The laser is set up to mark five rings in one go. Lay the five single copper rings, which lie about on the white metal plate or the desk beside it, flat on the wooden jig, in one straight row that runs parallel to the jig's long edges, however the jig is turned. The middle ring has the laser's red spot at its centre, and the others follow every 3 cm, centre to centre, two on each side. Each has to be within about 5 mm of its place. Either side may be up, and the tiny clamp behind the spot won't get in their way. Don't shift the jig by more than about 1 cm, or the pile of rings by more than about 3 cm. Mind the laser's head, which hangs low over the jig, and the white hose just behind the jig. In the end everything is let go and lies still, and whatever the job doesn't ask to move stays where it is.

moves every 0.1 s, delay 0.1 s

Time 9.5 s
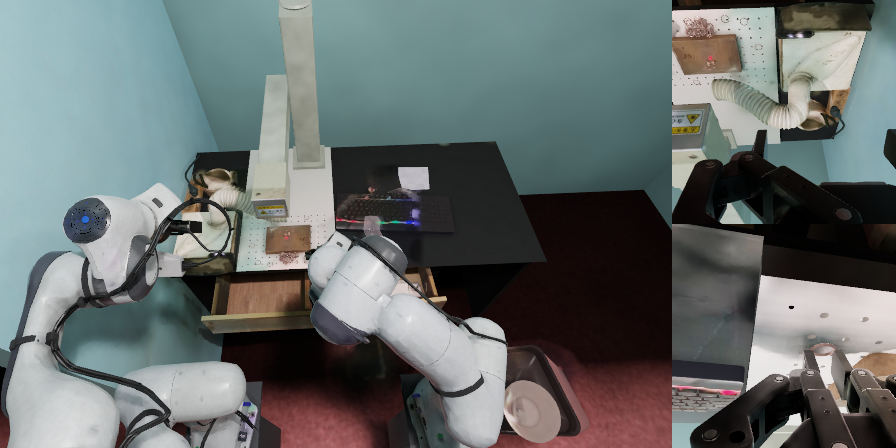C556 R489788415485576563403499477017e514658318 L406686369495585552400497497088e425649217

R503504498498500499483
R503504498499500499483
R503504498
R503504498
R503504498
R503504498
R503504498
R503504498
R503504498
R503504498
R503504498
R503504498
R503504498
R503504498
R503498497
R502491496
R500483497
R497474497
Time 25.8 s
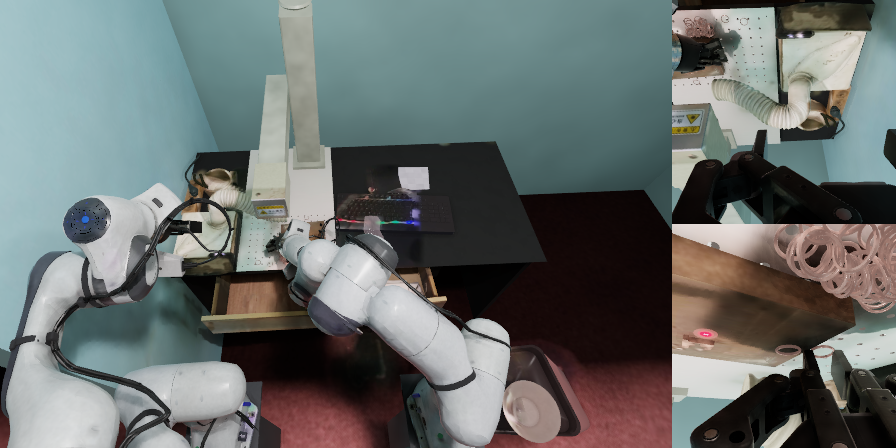C556 R448783424460568562416500445017e512669325 L406686369495585552400497497088e425649217

R500496499
R500496499
R500497499
R501498499
R501499498
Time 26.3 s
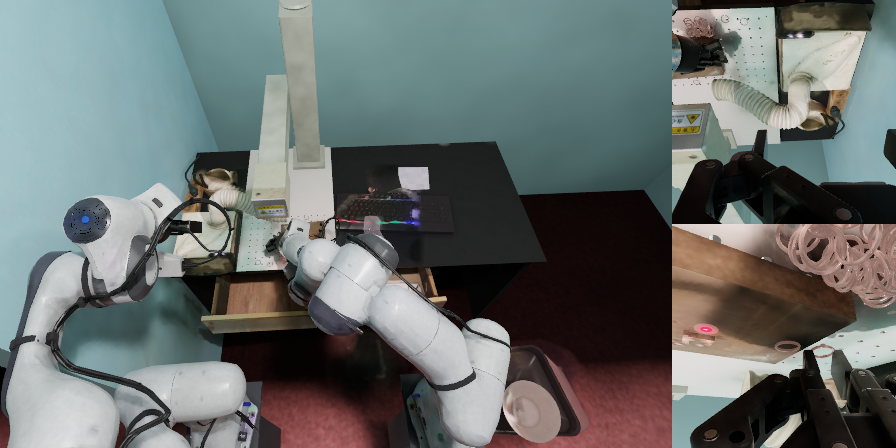C556 R448782425460567562416500445017e512668325 L406686369495585552400497497088e425649217

R501499498
R501500499
hold
hold
hold
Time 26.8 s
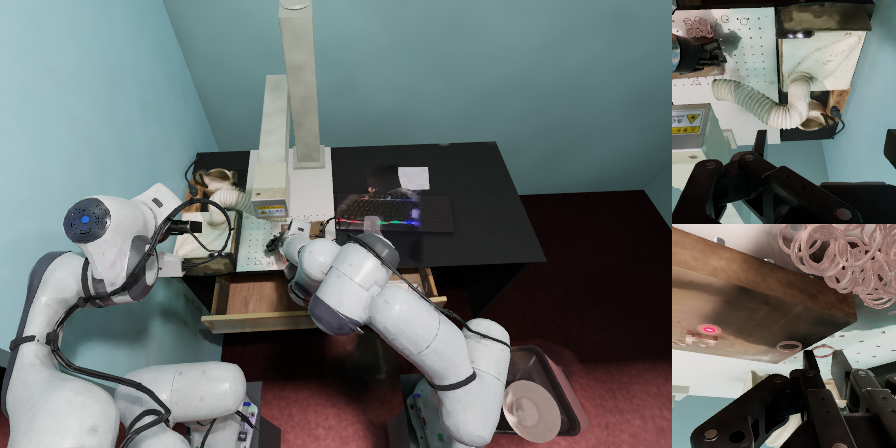C556 R448782424460568562416500445017e512667325 L406686369495585552400497497088e425649217

hold
R500494499
R500490499
R501486498
R502485497
R505488497
R508491496
R512494498498499498490
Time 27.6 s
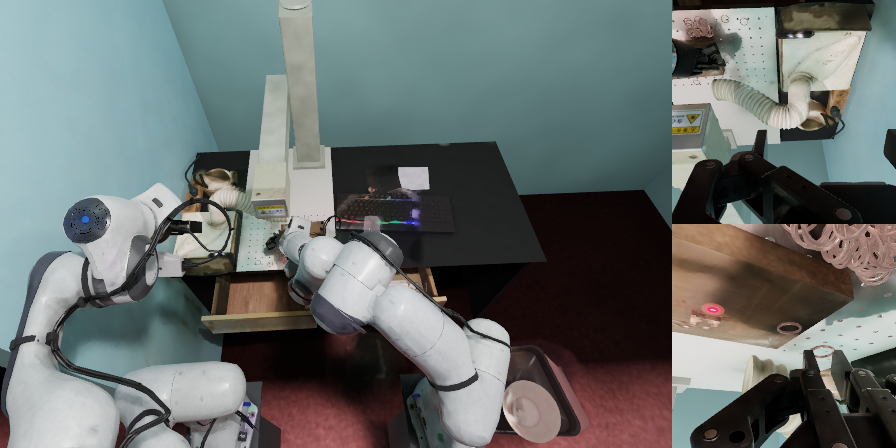C556 R449778424459567562416500445017e514664324 L406686369495585552400497497088e425649217

R514496500497499498490
R517497503497498498490
R519497505496499498490
R519499505495499497490
R518500505495499497490
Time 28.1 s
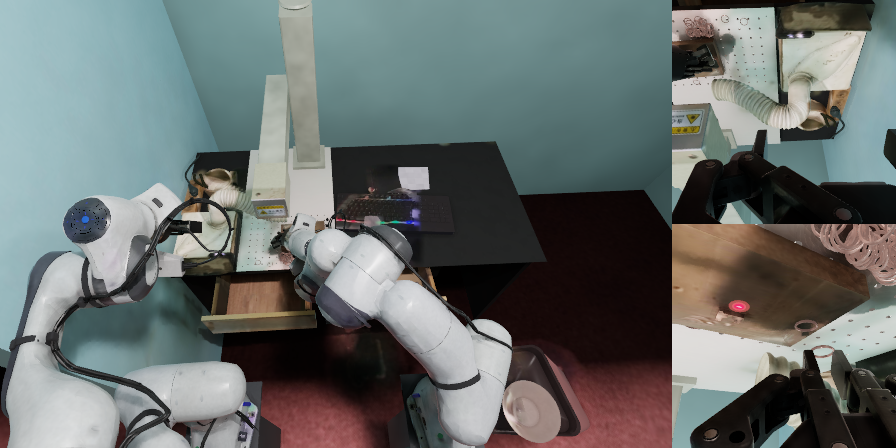C556 R454776425460569560417501444017e518660327 L406686369495585552400497497088e425649217

R517502504495498497490
R516504504495498498490
R515508505496499498490
R513510505497499498490
R509510504497499498490
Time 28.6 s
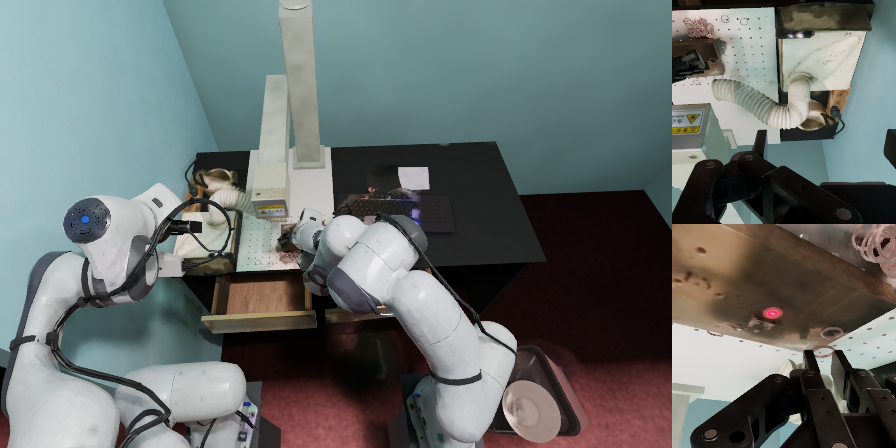C556 R460777426460572556419500442017e523658331 L406686369495585552400497497088e425649217

R505511503
R504511503
R503511504
R502511504
R501512504
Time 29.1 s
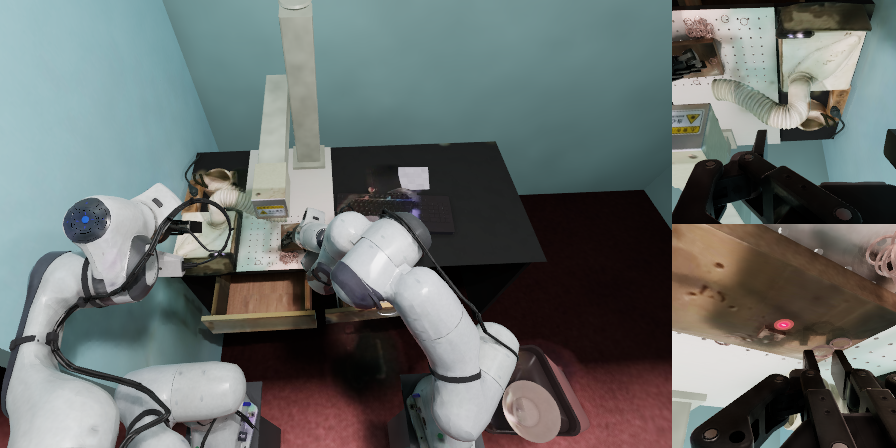C556 R461778426460574555419500441017e525658333 L406686369495585552400496497088e425649217

R501512505
R501512505
R501513506
R501513506
R501513506
R501512506
R500511507
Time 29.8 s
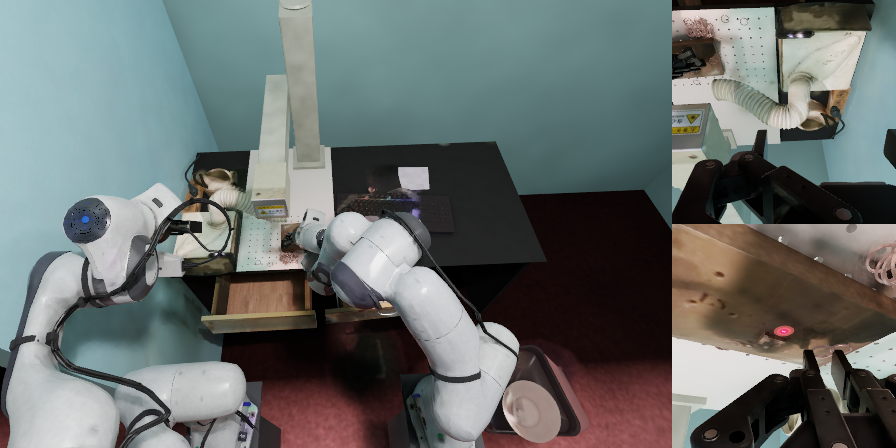C556 R462780426460574554419500441017e525658333 L406686369495585552400496497088e425649217

R500510507
R500510507
R499508507
R498506507
R497503505
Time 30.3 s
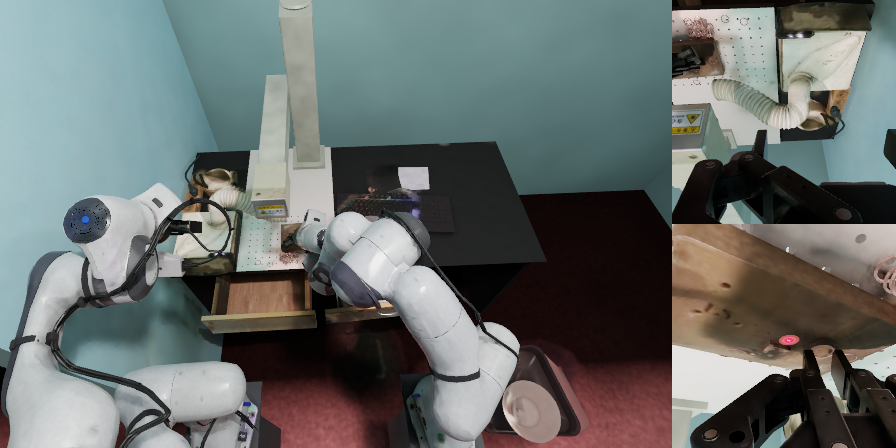C556 R463782427461575554419500441017e525659334 L406686369495585552400496497088e425649217

R497501503
R497499500
R499499499
R500499498
R501499498
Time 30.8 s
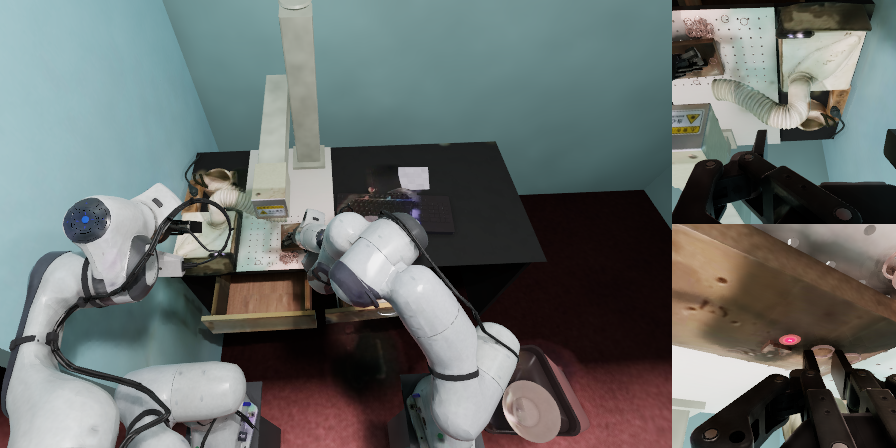C556 R461782428461574554420501441017e524661335 L406686369495585552400496497088e425649217

R501499498
R501499498
R501499498
R501499499
R501499499
R501499499
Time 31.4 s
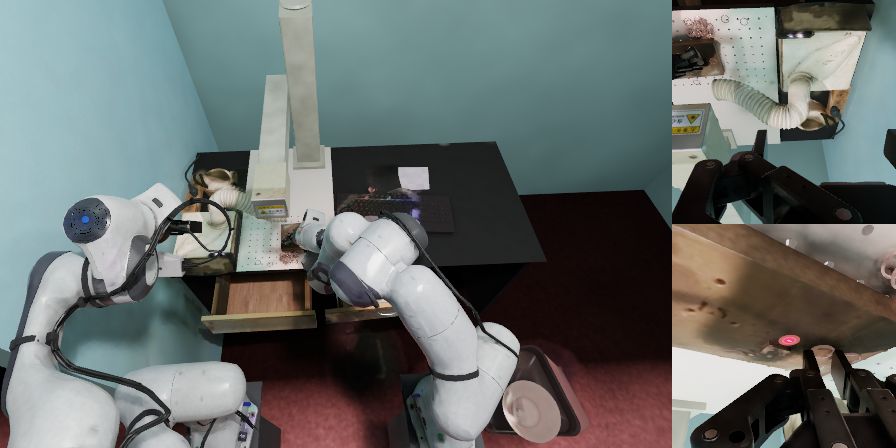C556 R461783428461574554419500441017e524661335 L406686369495585552400496497088e425649217

R501499499
R501499499
R501499499
R501499499
R501499499
R501499499
R501499499
R501499499500500500518
R501499499500500500518
R501499499500500500518
R501499499500500500511
hold
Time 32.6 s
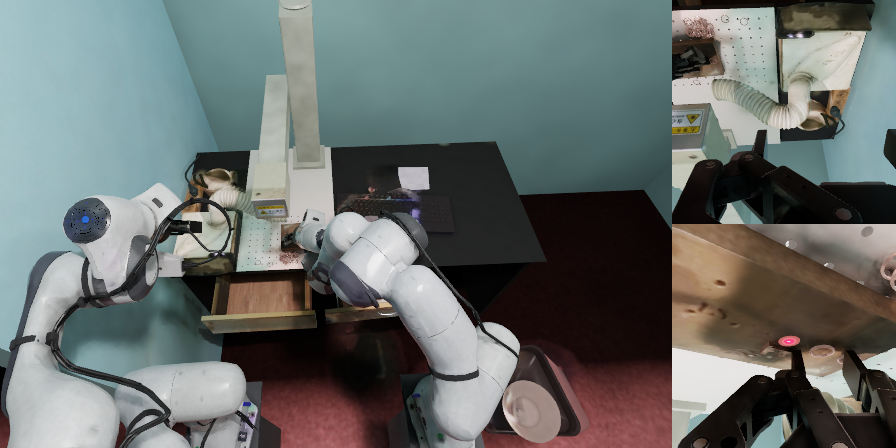C556 R462783428461574554419500441035e524661335 L406686369495585552400496497088e425649217

hold
hold
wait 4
R500494500
R500489500
R502483500
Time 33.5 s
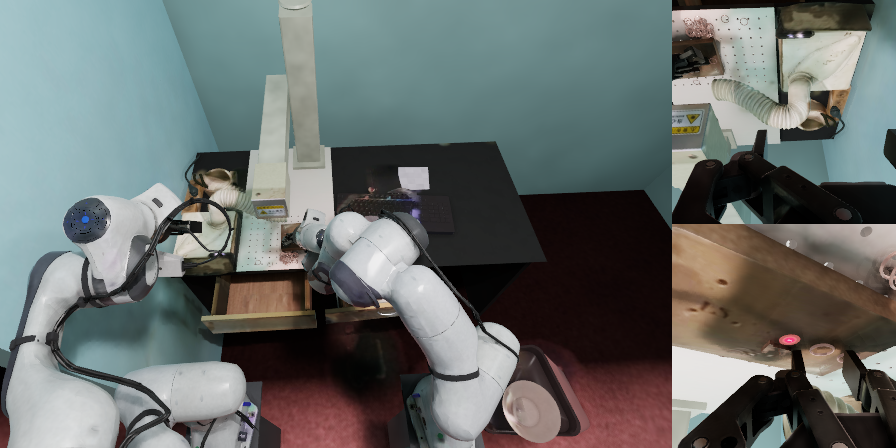C556 R462781428460574554419500441035e525659335 L406686369495585552400496497088e425649217

R503479499
R510477498498498499500
R516476498498496498500
R526479500496492497500
R532481502494488496500
